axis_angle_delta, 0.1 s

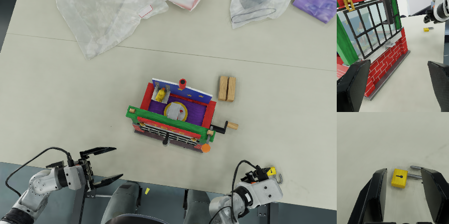R 208 -274 53, 56 -71 -43, -81 -58 -10, 35. L 171 120 118, 43 -90 -3, -88 -42 -23, 60. Camera 141 -16 837, 24 4 -97, 17 -98 0

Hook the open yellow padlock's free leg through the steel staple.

right position: -0.1 1.2 -0.1; rotation: 0.74 0.15 -0.65 3.1; gripper: 3.5
left position: 0.0 0.0 0.0; gripper: 6.0
